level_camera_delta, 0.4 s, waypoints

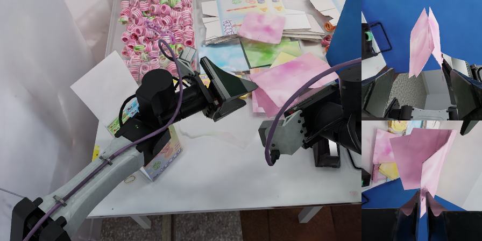R 179 486 345, -40 54 74, -25 -84 48, 9. L 67 511 380, 89 5 45, 18 -95 -24, 86. Camera 855, -11 84 53, 99 13 0

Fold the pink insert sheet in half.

R500500500500500500491 L494492490504503497501
